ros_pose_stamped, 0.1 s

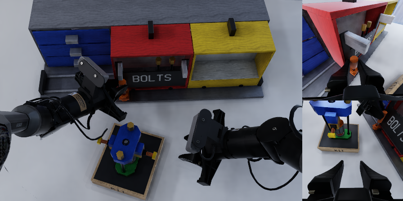R 248 -62 73, 21 63 -75, 96 -27 4, 40. L 410 98 69, 64 -63 -44, -70 -71 0, 18. Camera -9 17 755, 48 0 -88, 1 -100 0
right_pose: {position: {x: 0.2479, y: -0.0622, z: 0.0725}, orientation: {x: -0.740, y: -0.572, z: -0.293, w: 0.199}}
right_gripper: {position: 0.0396}
left_pose: {position: {x: 0.4097, y: 0.0977, z: 0.0692}, orientation: {x: 0.785, y: -0.324, z: 0.489, w: 0.200}}
left_gripper: {position: 0.0177}

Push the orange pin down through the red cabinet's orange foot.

right_pose: {position: {x: 0.2479, y: -0.0622, z: 0.0725}, orientation: {x: -0.740, y: -0.573, z: -0.293, w: 0.199}}
left_pose: {position: {x: 0.4083, y: 0.0988, z: 0.0769}, orientation: {x: 0.792, y: -0.324, z: 0.479, w: 0.194}}
left_gripper: {position: 0.0107}
